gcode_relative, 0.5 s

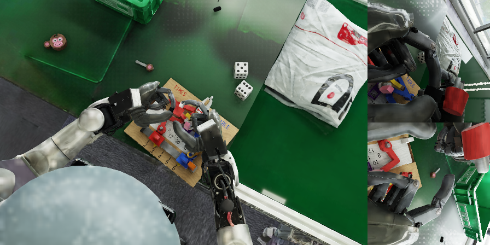R 390 45 219, -10 99 3, 99 10 3, 45, tips 94 93 104, 39 153 136, 15 103 70, -4 109 76, -20 104 68. L 385 69 241, -2 -100 -3, -100 3 -9, 9, tips 90 -113 94, 40 -129 128, 15 -102 70, -3 -112 70, -17 -107 70. Camera 141 -94 1157, 24 13 -96, 47 -88 0

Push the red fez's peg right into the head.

T1 G91 G1 X2.2 Y-33.2 Z-1.1 A1.0 B2.6 C-0.2 S49.5
T2 G91 G1 X0.2 Y0.2 Z23.1 A10.1 B-13.0 C1.9 S0.0
